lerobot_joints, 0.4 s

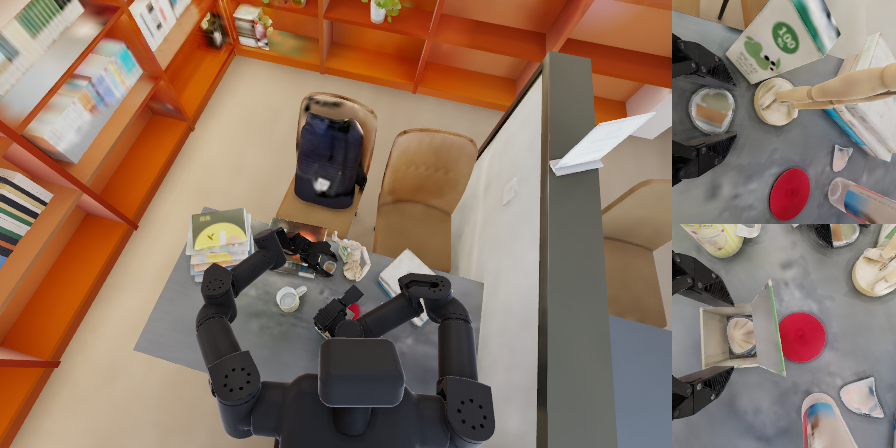R joints -72 -9 109 -127 -162 -74 -76, 217 55 87, 0 0 -100, -65 -76 0, 74. L joints -59 35 -85 -65 22 -2 -57, 454 78 16, -14 -63 -76, -98 21 1, 60. Camera 79 45 1292, 41 3 -91, 9 -100 1
{"right_j1.pos": -72.2, "right_j2.pos": -9.0, "right_j3.pos": 109.0, "right_j4.pos": -126.7, "right_j5.pos": -162.2, "right_j6.pos": -73.5, "right_j7.pos": -75.6, "right_grip.pos": 68, "left_j1.pos": -58.9, "left_j2.pos": 35.4, "left_j3.pos": -85.5, "left_j4.pos": -64.9, "left_j5.pos": 22.5, "left_j6.pos": -2.1, "left_j7.pos": -57.0, "left_grip.pos": 56}

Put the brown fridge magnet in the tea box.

{"right_j1.pos": -79.8, "right_j2.pos": -13.2, "right_j3.pos": 106.6, "right_j4.pos": -137.9, "right_j5.pos": -162.1, "right_j6.pos": -77.0, "right_j7.pos": -80.2, "right_grip.pos": 68, "left_j1.pos": -60.3, "left_j2.pos": 50.9, "left_j3.pos": -84.6, "left_j4.pos": -94.3, "left_j5.pos": 26.5, "left_j6.pos": 14.7, "left_j7.pos": -49.3, "left_grip.pos": 46}
